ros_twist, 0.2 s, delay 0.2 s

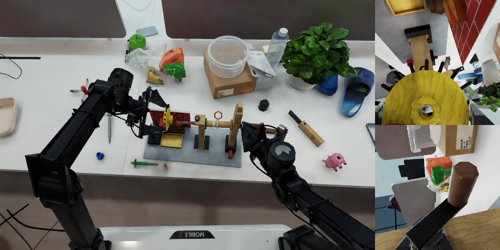R 342 -170 173, 90 37 -23, -25 2 -97, 22. L 383 85 177, 4 -71 -70, 97 -14 20, 76. Camera -20 -14 863, 48 3 -88, -2 -100 -4

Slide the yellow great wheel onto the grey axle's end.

right_twist: {linear: {x: 0.000, y: 0.000, z: 0.000}, angular: {x: 0.00, y: 0.00, z: 0.00}}
right_gripper: {position: 0.001}
left_twist: {linear: {x: 0.002, y: 0.000, z: -0.001}, angular: {x: 0.01, y: -0.01, z: -0.02}}
left_gripper: {position: 0.035}
